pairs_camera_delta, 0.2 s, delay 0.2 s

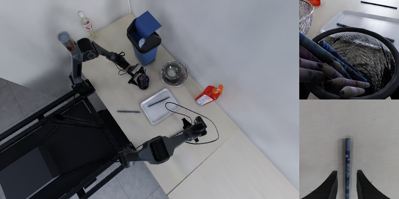R 257 212 832, 0 26 96, 46 86 -24, 25. L -55 -139 912, 72 65 25, -61 76 -21, 86. Camera 911, 0 -26 -97

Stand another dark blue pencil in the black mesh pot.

R: position x=-2 y=+11 z=+36 rotation rx=+0.0 ry=-0.2 rz=+0.2 grip=-1 | L: position x=+0 y=+0 z=+0 rotation rx=-0.1 ry=+0.0 rz=+0.0 grip=-16
